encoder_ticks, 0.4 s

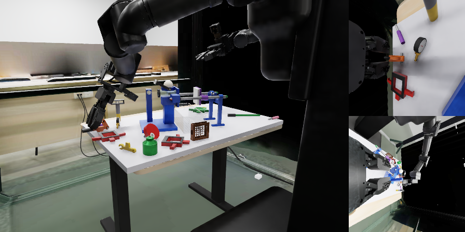R joints 87 -130 -72 -75 -77 -7 71, 487 -100 289, -19 93 -32, 98 15 -13, 22. L joints -66 46 -89 -73 -35 36 -79, 511 465 31, 2 50 -87, -100 4 -1, 30. Camera -407 690 313, 79 -55 -26, -57 -82 0
3037,570,1230,1194,1167,1966,2860,22,1301,2575,1037,1218,1650,2458,1147,30

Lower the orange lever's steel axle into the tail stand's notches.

3037,570,1230,1194,1167,1966,2860,23,1312,2566,1038,1248,1658,2443,1169,30
